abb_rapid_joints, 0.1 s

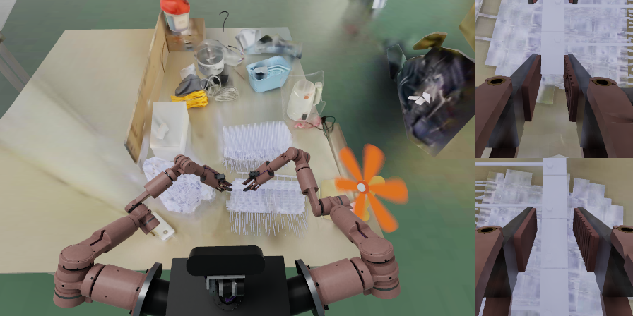R joints -41 89 99 -41 39 87 -88, 502 -78 84, -4 59 -81, 100 5 -1, 30. L joints -138 -101 121 -54 -48 66 45, 498 5 87, 3 -61 -79, -100 -5 0, 18. Camera -138 -23 1267, 57 -1 -82, -2 -100 0
T_ROB_R: MoveAbsJ [-41.3,88.9,99.0,-41.3,39.1,87.1,-87.5], vmax, fine, tool0;
T_ROB_R: g_MoveTo 30.0;
T_ROB_L: MoveAbsJ [-137.8,-101.2,121.2,-54.5,-48.1,65.9,44.8], vmax, fine, tool0;
T_ROB_L: g_MoveTo 18.2;

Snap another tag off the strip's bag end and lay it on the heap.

T_ROB_R: MoveAbsJ [-41.2,89.3,99.1,-40.3,38.8,86.2,-87.7], vmax, fine, tool0;
T_ROB_R: g_MoveTo 29.6;
T_ROB_L: MoveAbsJ [-137.9,-101.4,121.3,-54.5,-47.8,66.1,44.3], vmax, fine, tool0;
T_ROB_L: g_MoveTo 8.2;
